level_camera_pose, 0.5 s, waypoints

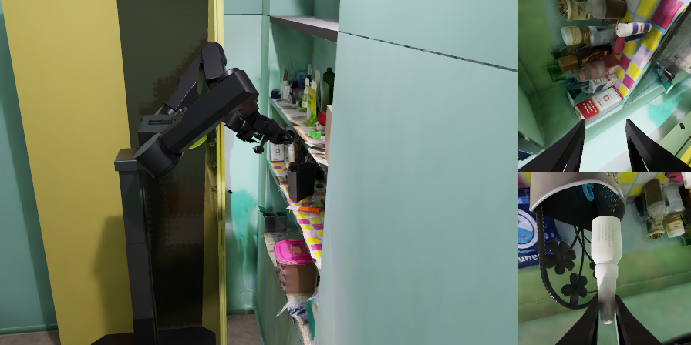R 117 517 1779, 77 53 35, -30 -17 94, 15. L 1 562 1980, 63 57 53, -53 81 -25, 40. Camera 758, 0 34 94, 100 0 0
R529629695577553535470483594015 L500641745563557553447581475040

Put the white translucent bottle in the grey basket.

R536643699574559532471484595000 L500641745563557553447581475041
